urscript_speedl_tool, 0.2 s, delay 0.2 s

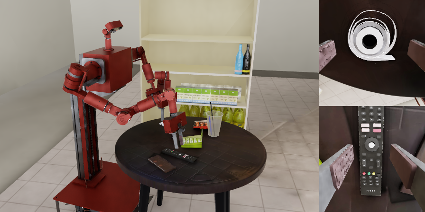R 111 795 1550, 17 98 -13, -58 0 -82, 47. L 55 812 2000, 0 100 0, -64 0 -77, 94. Camera 871, 0 34 94, 100 0 0

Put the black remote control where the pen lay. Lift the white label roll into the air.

speedl(in_tool([-0.006, -0.003, 0.068, 0.00, 0.00, 0.00]), a=5) # right
rq_move(75) # right
speedl(in_tool([0.002, 0.003, 0.069, 0.00, 0.00, 0.00]), a=5) # left
rq_move(0) # left
